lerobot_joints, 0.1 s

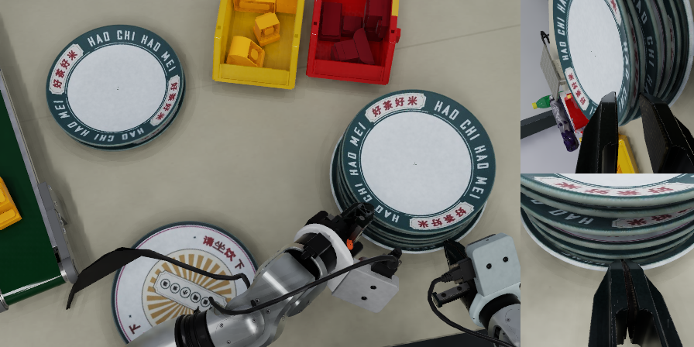R joints 2 -34 -31 -24 21 52 38, 289 -265 50, 85 24 -47, 28 -96 0, 0. L joints -64 3 -53 1 53 23 -56, 322 -153 112, 53 -63 -56, -36 43 -83, 17. Camera 79 -9 914, 36 -3 -93, -10 -100 0
{"right_j1.pos": 2.4, "right_j2.pos": -34.2, "right_j3.pos": -31.3, "right_j4.pos": -23.9, "right_j5.pos": 20.8, "right_j6.pos": 52.4, "right_j7.pos": 38.2, "right_grip.pos": 0, "left_j1.pos": -63.9, "left_j2.pos": 3.5, "left_j3.pos": -53.0, "left_j4.pos": 0.8, "left_j5.pos": 53.0, "left_j6.pos": 23.4, "left_j7.pos": -55.6, "left_grip.pos": 20}

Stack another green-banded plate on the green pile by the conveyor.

{"right_j1.pos": 2.3, "right_j2.pos": -34.1, "right_j3.pos": -31.1, "right_j4.pos": -23.6, "right_j5.pos": 21.1, "right_j6.pos": 53.1, "right_j7.pos": 38.3, "right_grip.pos": 0, "left_j1.pos": -64.4, "left_j2.pos": 2.6, "left_j3.pos": -53.4, "left_j4.pos": 3.3, "left_j5.pos": 52.9, "left_j6.pos": 22.6, "left_j7.pos": -54.3, "left_grip.pos": 19}
